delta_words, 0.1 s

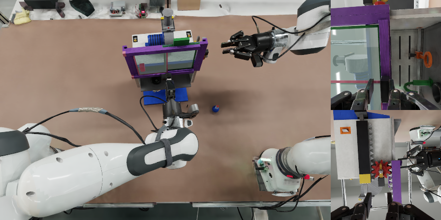R 242 567 481, -99 6 -12, 12 -1 -99, 28. L 7 620 372, -11 -8 99, -1 100 8, 27. Camera 935, -1 94 35, 100 1 0

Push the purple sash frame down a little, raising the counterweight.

R right 0 close 1 L left 4 down 3 near 14 tipnear 6 tipright 1 close 1
